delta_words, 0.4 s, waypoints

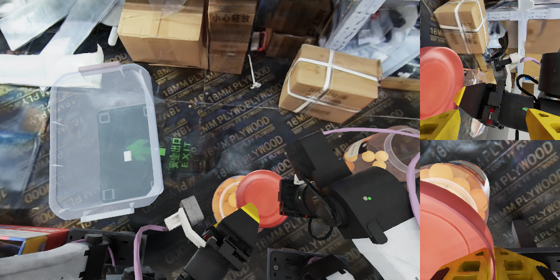R 180 523 7, 0 100 1, 99 1 -11, 2. L 60 427 -19, 61 30 74, 20 -96 22, 54. Camera 844, 0 96 27, 100 0 0

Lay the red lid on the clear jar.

R right 0 close 2 L right 8 down 107 near 65 tipaway 14 ccw 11 tipright 10 open 1
